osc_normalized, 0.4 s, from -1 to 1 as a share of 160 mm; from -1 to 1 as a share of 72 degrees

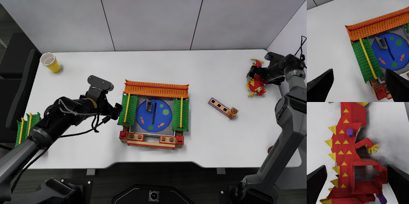R 514 -489 28, 32 6 -95, -26 -95 -15, 96. L 297 167 205, 48 -23 -85, -42 -91 1, 85. Camera 2 -5 852, 42 2 -91, 1 -100 -2

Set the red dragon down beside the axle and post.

[-0.001, 0.001, -0.004, 0.000, 0.000, 0.000, -0.94, 0.000, 0.000, 0.000, 0.000, 0.000, 0.000, -0.72]
